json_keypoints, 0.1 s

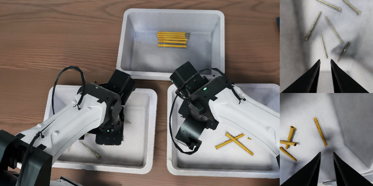R 261 -56 68, 18 2 -98, 40 91 9, 29. L 197 180 61, -2 8 -100, 100 3 -2, 25. Camera -5 10 873, 37 12 -92, 8 -99 -10
{"right": {"points": [239.1, -58.3, 186.4, 251.3, -78.7, 66.3, 270.6, -34.0, 70.6]}, "left": {"points": [199.5, 170.6, 180.5, 219.6, 180.6, 60.4, 174.3, 179.1, 61.3]}}

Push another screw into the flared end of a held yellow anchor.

{"right": {"points": [231.1, -59.4, 180.0, 240.5, -79.4, 59.5, 259.4, -34.0, 63.5]}, "left": {"points": [199.6, 170.7, 180.5, 219.7, 180.7, 60.5, 174.4, 179.1, 61.3]}}
